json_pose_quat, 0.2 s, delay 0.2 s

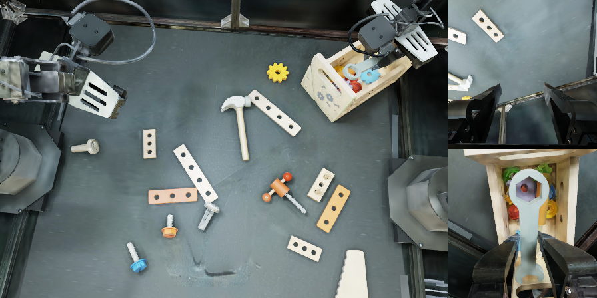R 281 -309 115, -13 18 -98, 82 57 0, 20. L 138 227 167, 42 -15 -89, 43 90 5, 60. Camera -122 -21 711, 29 3 -96, 9 -100 0
{"right": {"position": [0.281, -0.309, 0.115], "rotation": [0.098, -0.459, -0.882, -0.048], "gripper": 0.020}, "left": {"position": [0.138, 0.227, 0.167], "rotation": [0.228, 0.222, 0.948, -0.025], "gripper": 0.060}}

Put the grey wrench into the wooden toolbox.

{"right": {"position": [0.280, -0.307, 0.083], "rotation": [0.098, -0.454, -0.885, -0.048], "gripper": 0.007}, "left": {"position": [0.138, 0.228, 0.167], "rotation": [0.227, 0.222, 0.948, -0.025]}}
